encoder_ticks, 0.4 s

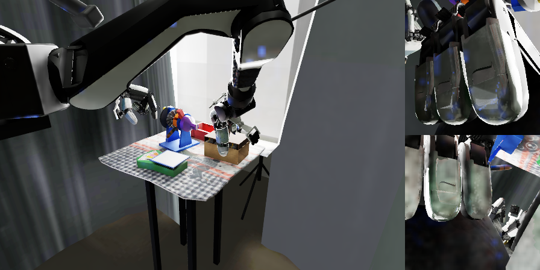R joints -34 -38 49 -22 18 -51, 407 -204 100, -28 50 -82, -80 -60 -9, 59, tips 51 115 68, 58 33 77, 21 78 1, 33 77 -15, 45 76 -30. L joints 27 -37 43 12 -13 17, 359 115 149, -23 -85 -48, 96 -27 1, 62, tips 29 -123 70, 30 -38 80, 12 -85 1, 27 -83 -11, 43 -81 -24. Camera -200 -564 416, 75 55 -37, 59 -81 0
1656,1614,2600,1797,2254,1467,59,51,115,68,58,33,77,21,78,1,33,77,-15,45,76,-30,2357,1633,2538,2186,1905,2243,62,29,-123,70,30,-38,80,12,-85,1,27,-83,-11,43,-81,-24

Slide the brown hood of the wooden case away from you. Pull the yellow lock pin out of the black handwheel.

1908,1511,2598,1559,1842,1618,31,52,102,66,58,46,74,21,78,1,33,77,-15,45,76,-30,2185,1634,2570,2158,2030,2335,29,30,-108,68,31,-53,77,12,-85,1,27,-83,-11,43,-81,-24
